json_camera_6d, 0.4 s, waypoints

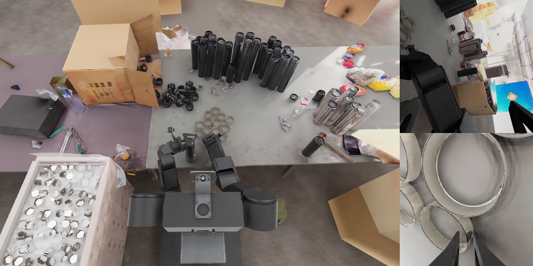R 43 76 1470, -30 19 93, 57 82 1, 15. L -38 31 1120, 83 -36 42, 32 -31 -90, 99. Camera 1311, 0 -52 -85
{"right": {"position": [0.043, 0.076, 1.470], "rotation": [0.764, -0.537, 0.358, 0.571, 0.821, 0.012], "gripper": 0.015}, "left": {"position": [-0.038, 0.031, 1.120], "rotation": [-0.453, -0.880, 0.142, 0.319, -0.308, -0.896], "gripper": 0.099}}

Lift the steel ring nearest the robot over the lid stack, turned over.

{"right": {"position": [0.047, 0.079, 1.476], "rotation": [0.759, -0.556, 0.339, 0.590, 0.808, 0.005], "gripper": 0.000}, "left": {"position": [-0.037, 0.031, 1.120], "rotation": [-0.449, -0.883, 0.138, 0.328, -0.306, -0.894], "gripper": 0.099}}
